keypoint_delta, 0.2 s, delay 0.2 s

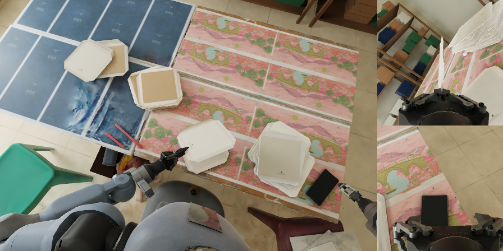R 687 868 -35, 30 91 30, 71 0 -70, 102. L 4 825 145, 81 19 55, 19 81 -55, 2. Camera 994, 1 96 29, 100 -1 0

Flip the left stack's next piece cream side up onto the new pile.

R500500500497500503503500497 L505550492496499507504502494
